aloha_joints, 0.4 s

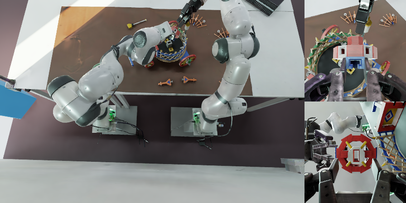R joints 2 33 3 -68 54 57 -27, 509 -137 314, -71 62 -34, 21 -28 -94, 60. L joints 6 -24 -59 -132 -26 169 -8, 429 -76 329, 62 -45 -64, -48 -87 14, 31. Camera -219 11 1142, 25 1 -97, 3 -100 0
[0.099, -0.420, -1.030, -2.304, -0.449, 2.941, -0.144, 0.35, 0.037, 0.585, 0.049, -1.193, 0.941, 0.999, -0.470, 0.68]

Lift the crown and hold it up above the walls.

[0.099, -0.420, -1.030, -2.304, -0.449, 2.941, -0.141, 0.00, 0.059, 0.524, 0.052, -1.311, 0.938, 1.062, -0.498, 0.67]
